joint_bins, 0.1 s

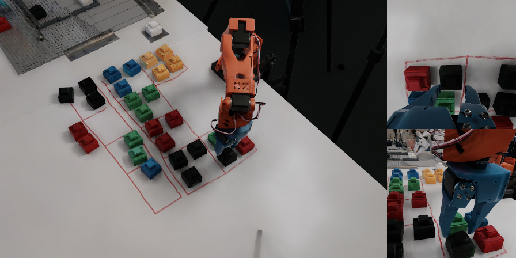R joints -50 24 -9 77 -51, 159 173 38, 0 -3 -100, 100 -5 0, 29. Camera 533 525 838, -36 -45 -82, -79 61 1

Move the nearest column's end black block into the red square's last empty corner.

129 119 130 135 129 67
